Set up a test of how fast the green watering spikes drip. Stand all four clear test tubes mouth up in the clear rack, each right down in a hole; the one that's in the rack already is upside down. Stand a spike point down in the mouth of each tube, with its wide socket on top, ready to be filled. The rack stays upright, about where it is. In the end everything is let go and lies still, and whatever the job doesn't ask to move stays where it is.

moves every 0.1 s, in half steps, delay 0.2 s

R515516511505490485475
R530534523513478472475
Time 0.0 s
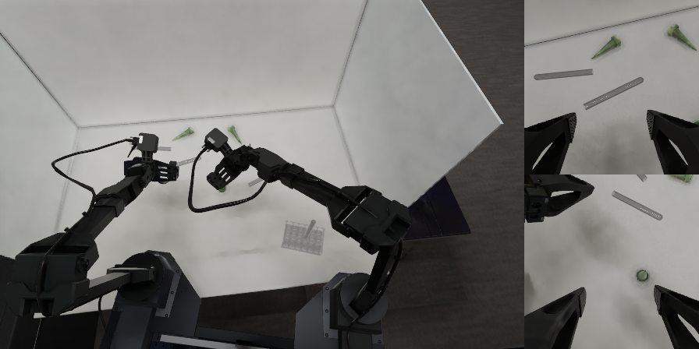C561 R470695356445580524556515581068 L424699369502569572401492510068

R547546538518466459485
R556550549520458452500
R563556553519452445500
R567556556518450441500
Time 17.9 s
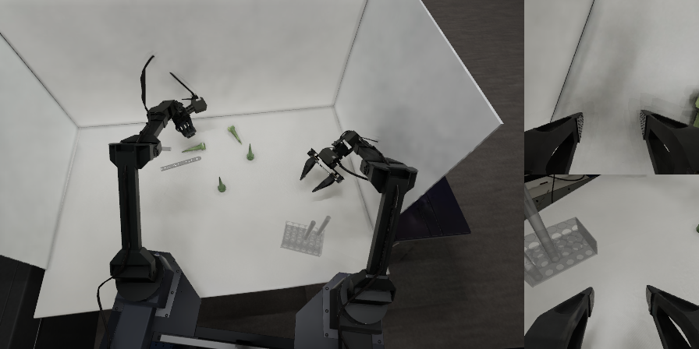C561 R545723361434553446434495575051 L429739436509594532450476583054

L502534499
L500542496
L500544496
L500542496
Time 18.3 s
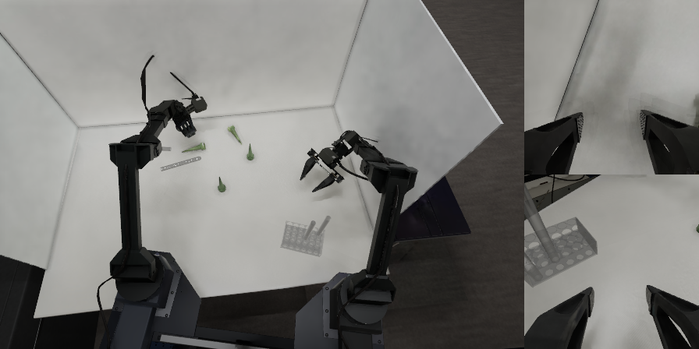C561 R545723361434553446434495575051 L429739437509594533450475583054

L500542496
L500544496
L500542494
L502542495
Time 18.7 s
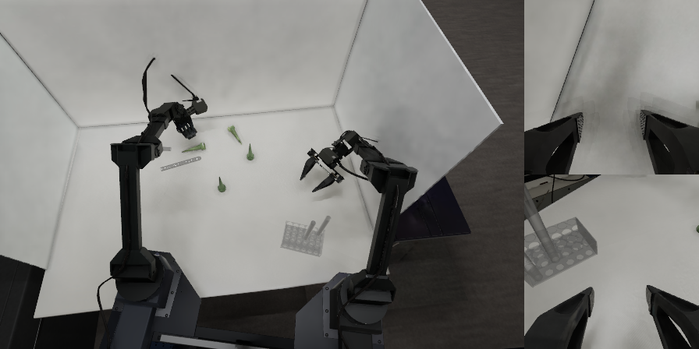C561 R545723361434553446434495575051 L429742437509594533450475583054

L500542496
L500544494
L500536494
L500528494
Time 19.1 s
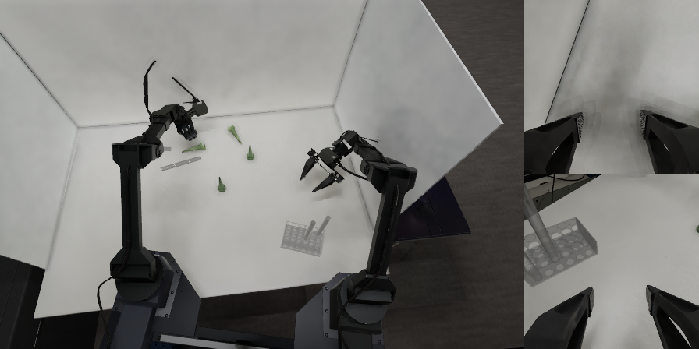C561 R545723361434553446434495575051 L429745437509594533450475583054

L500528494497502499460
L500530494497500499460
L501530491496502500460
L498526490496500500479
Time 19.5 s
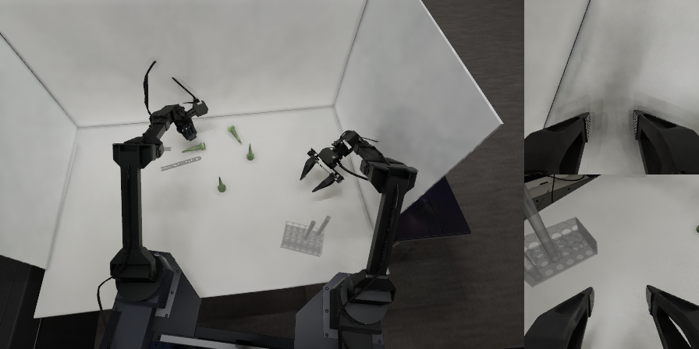C561 R545723361434553446434495575051 L430745438510594534450475583031

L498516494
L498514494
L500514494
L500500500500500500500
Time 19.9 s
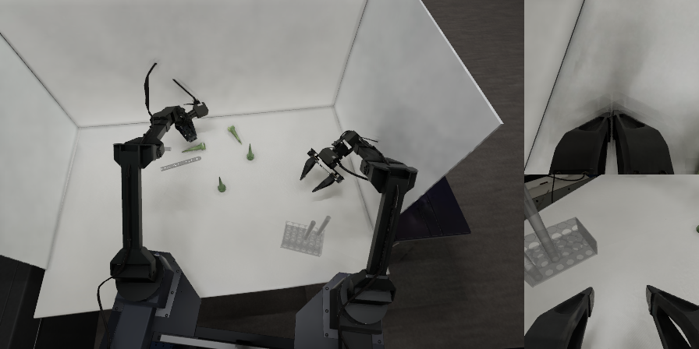C561 R545723361434553446434495575051 L430747437510594534450475583000

L500500500
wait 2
R508492505496504484500 L501478497
R515484511491508467500 L500452494
R524470518488514453500 L512432470488508509540
R527460526489518444500 L526410451481516518540
R534454526489524440500 L551414427466526528540
R537450529493528438500 L567426412456536536524
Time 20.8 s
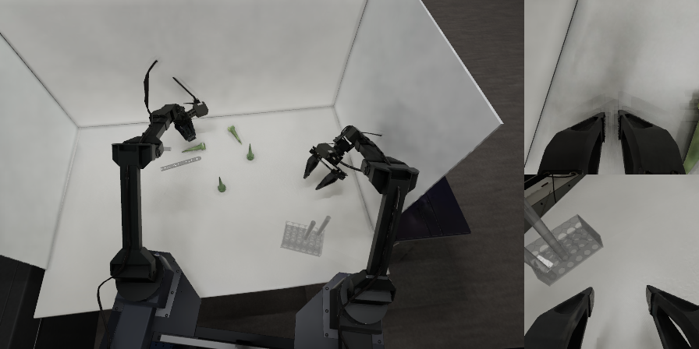C561 R548721363442561446442516580051 L430743434508596528453479586020

R539448530496532439500 L567462418455534539510
R540448532498534441500 L560486434463530538500
R535450529501530448500 L537518462478518526500
R532454526505528453500 L517550478487508516500
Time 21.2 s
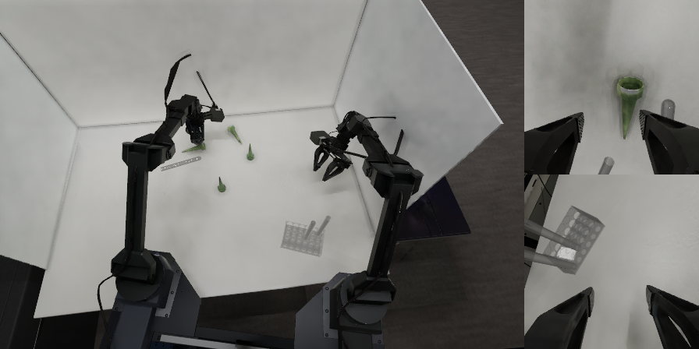C561 R555714368459576450471540587051 L441735419490600502474496596053

R527460524506522461500 L499536496497502508500
R521464520507518467500 L492514501
R510474515505510481500 L495496504
R501484508506502493500 L495496504
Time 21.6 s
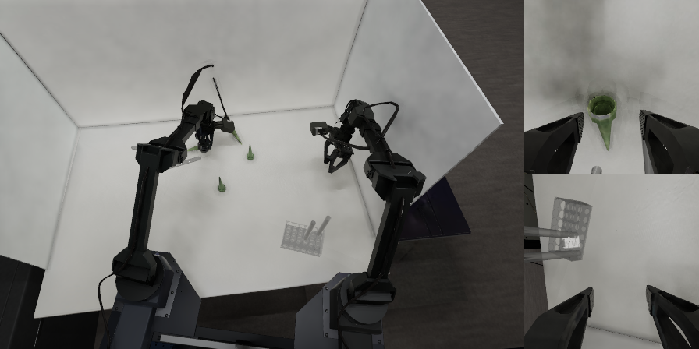C561 R561708372473586456500546589051 L445741415481598494481502598053

R498488505 L497494503
R495490504 L497494503
R495488504 L496496501
R495490504 L497494503
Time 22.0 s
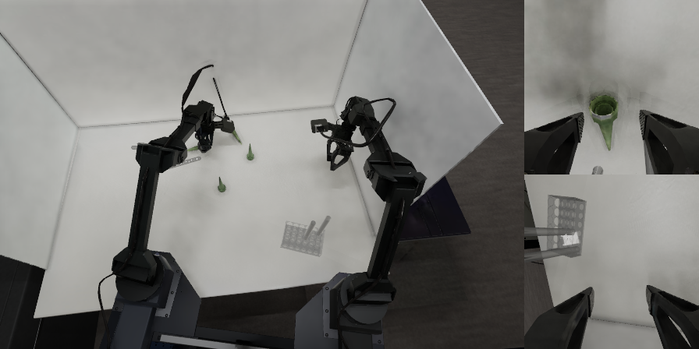C561 R563706373476587457505545589051 L445741415481598495481501598053

R497492503
R497496503
R499496503
hold
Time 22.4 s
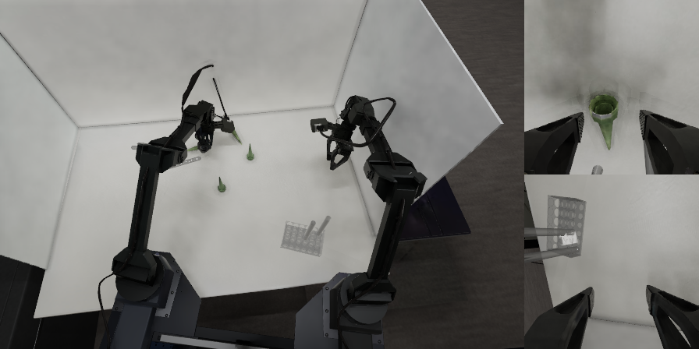C561 R562706373477588458505544590051 L445741415480598495481501598053

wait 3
L499504503
L497512503500498500500
L499512503
L496518500
L497526497
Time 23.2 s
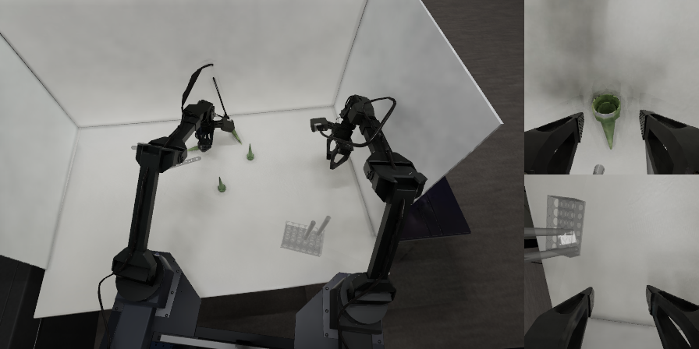C561 R562705373477588459505543590051 L445741416481598496480500598053

L497524497
L499526496
L499526498
L501522497
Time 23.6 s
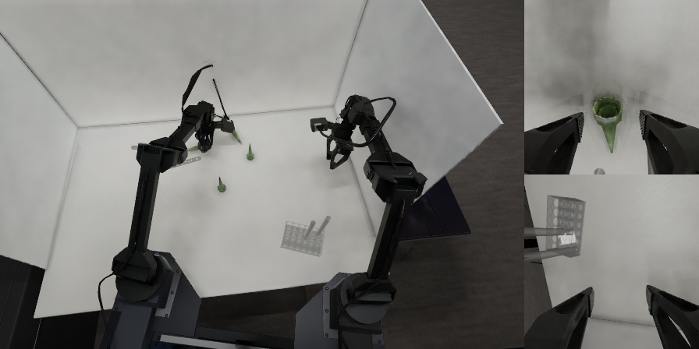C561 R562705373477588459505543590051 L445742416481598496480500598053

L499524496
L499526496
L499524496
L498528494
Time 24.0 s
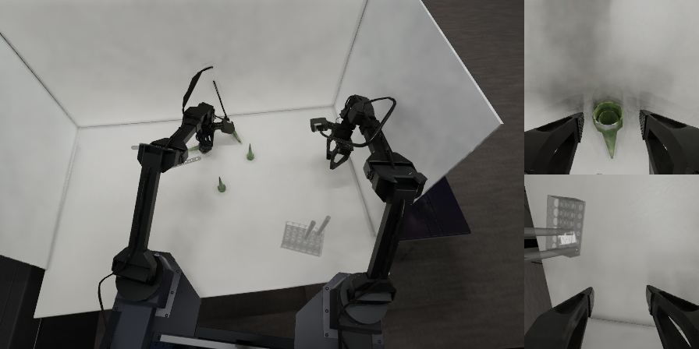C561 R562705373477588459505543590051 L445744416481598496480500598053

L499526496
L498526494
L498526494
L498526494
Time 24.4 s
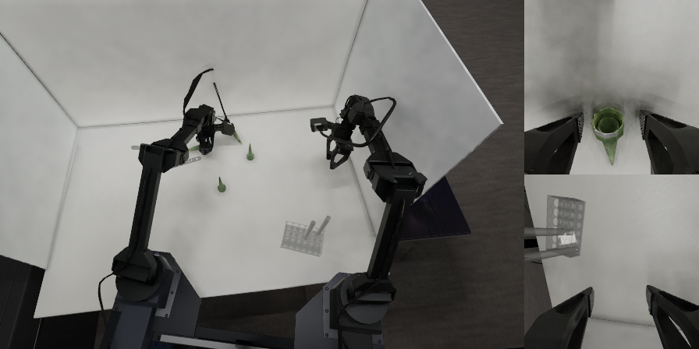C561 R562705373477588459505543590051 L445747416481598496480500598053

L499526496
L500500500500500500500
L500500500
hold
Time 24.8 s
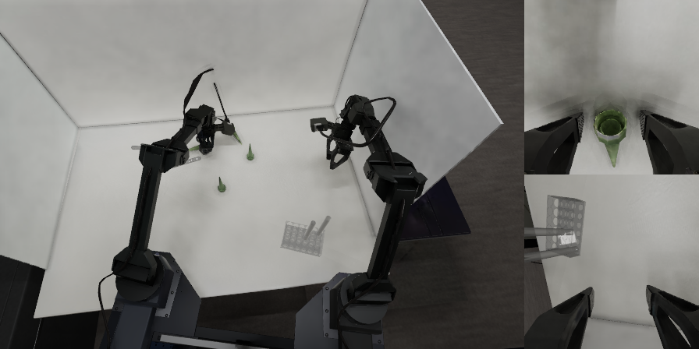C561 R562705373477588459505543590051 L445747417481598497480499598053

hold
L499506498
L499504498
L499504498500500500460
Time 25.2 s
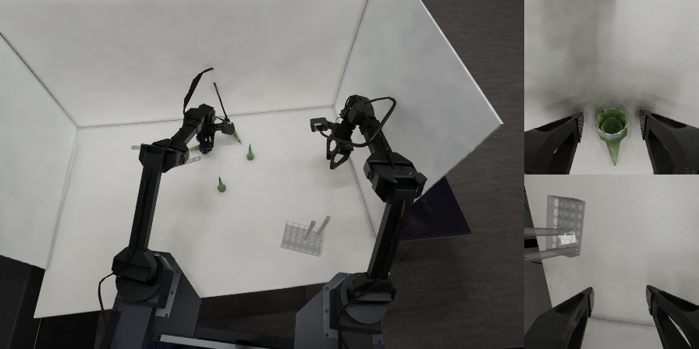C561 R562705373477588459505543590051 L445747417481598497480499598053

L499504496500500500460
L499504496500500500460
L499506496498500501474
L498504494498500501474
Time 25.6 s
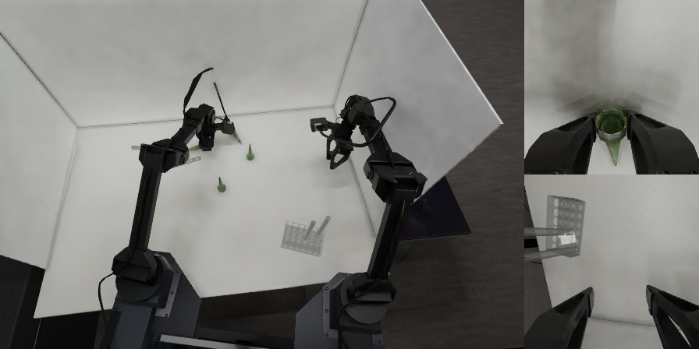C561 R562705373477588459505543590051 L445746418481598497480499598026

L499504496498500501474
L500502496
L500504496
L500502496
L500502496
L500502496
L500504496
L499502496
L500502496
L501504497
L502476495
L504448494
L527416481495504491490
L551388476493506483490
